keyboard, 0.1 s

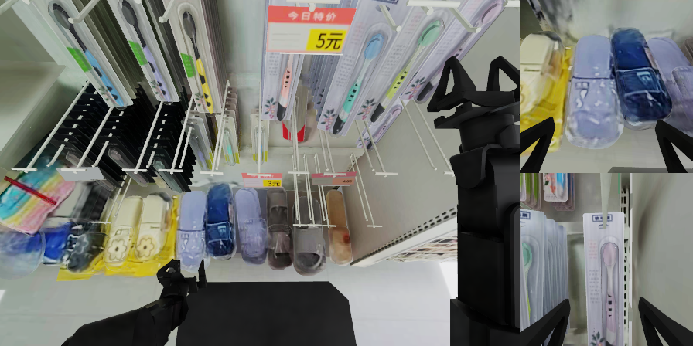R 328 219 320, 0 -34 94, 100 0 0, 68. L -242 834 131, -1 53 85, 100 0 1, 99. Base. Camera 1056, 0 86 50, 100 0 0

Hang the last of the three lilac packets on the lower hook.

R> d3 w5 e2 l2 L> x1
